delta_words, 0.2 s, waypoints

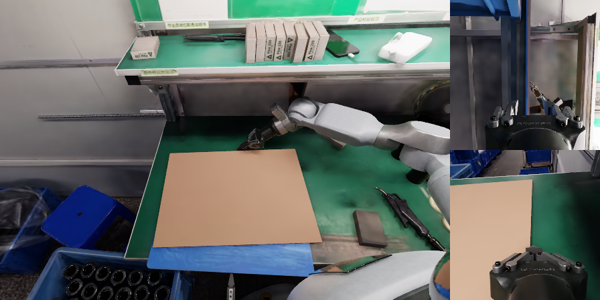R 29 699 568, -80 59 -11, -7 10 99, 0. L -6 699 101, 3 0 100, -1 -100 0, 46. Camera 707, -3 77 63, 100 3 0

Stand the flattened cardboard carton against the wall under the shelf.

R left 1 up 2 near 15 tipaway 0 L right 0 tipleft 1 close 1
